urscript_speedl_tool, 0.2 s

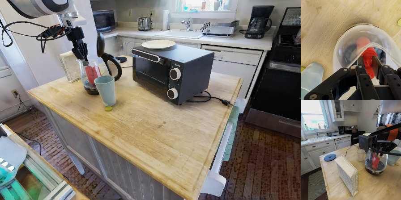R -340 241 730, 7 100 -1, -5 1 100, 20. Camera 399, -2 55 83, 100 4 0

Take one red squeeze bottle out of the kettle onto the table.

speedl(in_tool([-0.001, -0.001, 0.002, 0.00, -0.02, 0.00]), a=5)
rq_move(198)
